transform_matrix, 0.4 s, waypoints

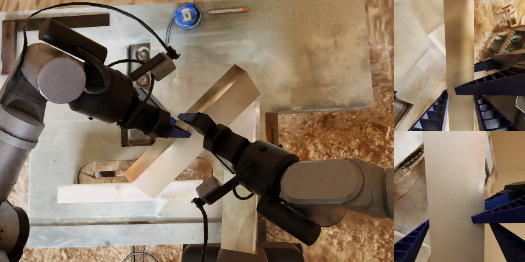R 383 79 142, 35 73 -58, 44 42 79, 102. L 387 102 162, -20 -62 -76, -57 -55 60, 39. Camera 305 -5 873, 11 11 -99, 0 -99 -11
right matrix: -0.828 0.440 0.347 0.383 0.532 0.422 0.734 0.079 0.177 0.792 -0.584 0.142; gripper: 0.102
left matrix: 0.795 -0.574 -0.196 0.387 -0.553 -0.554 -0.623 0.102 0.249 0.604 -0.757 0.162; gripper: 0.039

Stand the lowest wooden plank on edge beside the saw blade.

right matrix: -0.827 0.442 0.348 0.376 0.534 0.422 0.732 0.063 0.177 0.791 -0.585 0.153; gripper: 0.103
left matrix: 0.796 -0.572 -0.198 0.386 -0.552 -0.551 -0.626 0.101 0.249 0.608 -0.754 0.163; gripper: 0.022
